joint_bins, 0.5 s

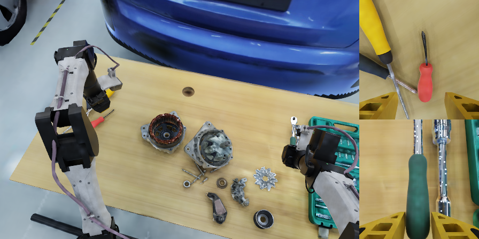R joints -4 99 57 -14 -2 -4, 414 -254 74, 55 0 -83, 0 -100 0, 22. L joints 25 134 124 -78 -3 60, 415 438 101, 1 6 -100, -56 -83 -6, 44. Camera 47 37 824, 46 12 -88, 26 -97 0

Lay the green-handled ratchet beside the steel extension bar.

128 128 128 127 128 128 0 128 127 125 130 127 127 116
